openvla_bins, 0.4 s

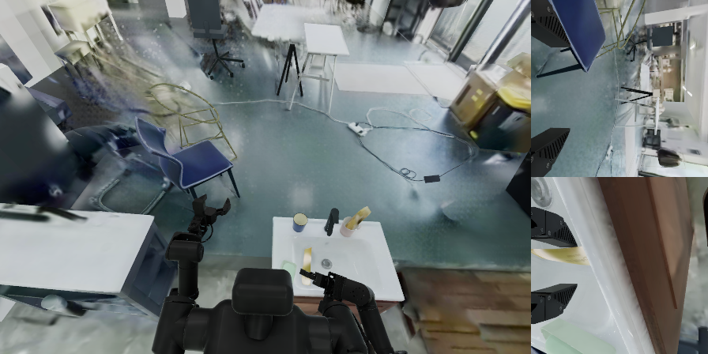R 211 496 1183, -35 14 92, -87 -40 -27, 55. L -238 96 1158, 18 -52 83, 98 15 -11, 108. Camera 1152, 3 -67 -75

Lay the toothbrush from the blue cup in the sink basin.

136 123 119 128 128 128 133 128 128 128 128 128 128 255
